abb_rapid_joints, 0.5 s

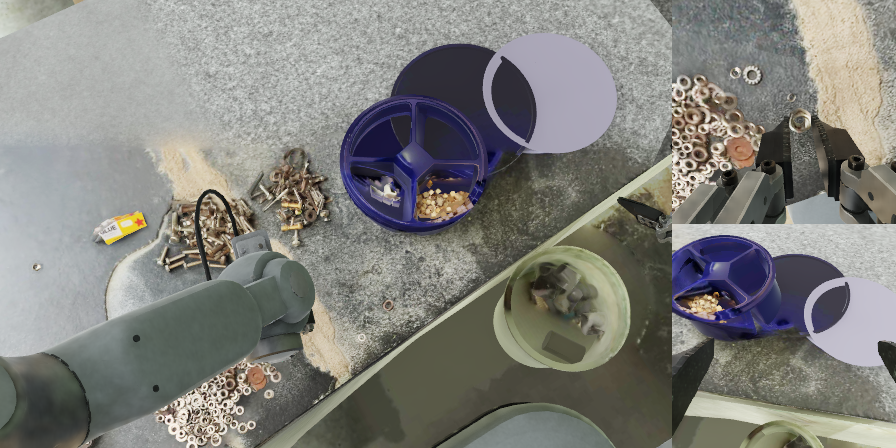R joints -115 79 73 135 18 -31 -41, 295 -331 245, 77 20 -60, 25 -97 0, 100. L joints -33 -63 112 -102 -148 16 -36, 364 144 53, -1 1 -100, -26 -97 0, 14. Camera 217 141 1009, 25 -14 -96, -48 -88 0
T_ROB_R: MoveAbsJ [-115.3,78.5,73.1,134.6,18.1,-30.8,-40.7], vmax, fine, tool0;
T_ROB_R: g_MoveTo 100.4;
T_ROB_L: MoveAbsJ [-32.8,-62.9,112.2,-102.2,-147.7,16.1,-36.2], vmax, fine, tool0;
T_ROB_L: g_MoveTo 13.9;

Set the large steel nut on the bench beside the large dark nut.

T_ROB_L: MoveAbsJ [-24.8,-68.2,99.9,-98.7,-155.3,10.7,-48.2], vmax, fine, tool0;
T_ROB_L: g_MoveTo 0.0;
